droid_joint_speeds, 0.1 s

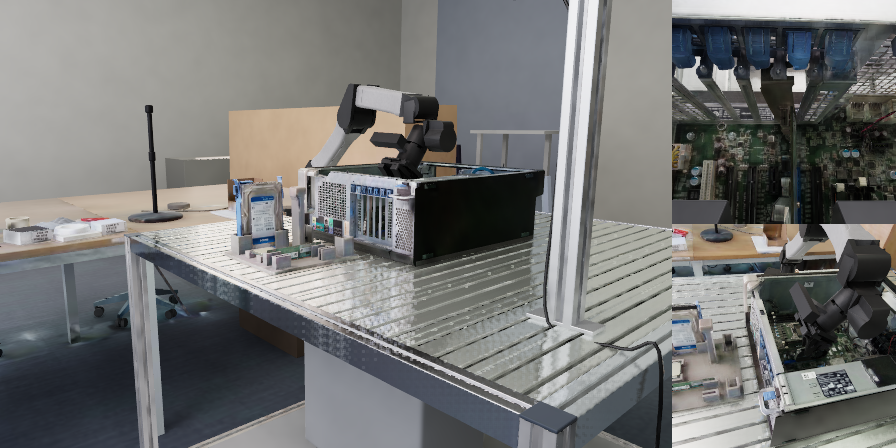R joints 28 139 129 -81 35 87, 439 168 87, 27 -50 -82, -86 -52 4, 14. Camera 1677 -135 283, -98 12 -18, 12 99 0

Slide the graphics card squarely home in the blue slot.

[-0.03, -0.07, -0.11, 0.05, 0.00, -0.04, 1.00]
